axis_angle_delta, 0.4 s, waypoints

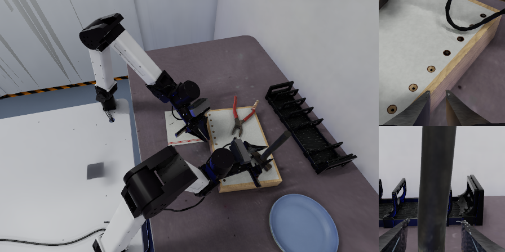R 525 -137 120, 100 9 0, 9 -99 -8, 40. L 357 -13 82, 43 -71 -56, -85 -53 1, 12. Camera 209 -374 719, 13 55 -82, 97 -23 0

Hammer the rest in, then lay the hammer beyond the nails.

right position: 0.2 0.3 -0.3; rotation: 0.59 0.76 0.27 2.9; gripper: 0.0
left position: -1.6 3.9 -0.4; rotation: 0.85 0.53 0.00 20.5; gripper: 1.2
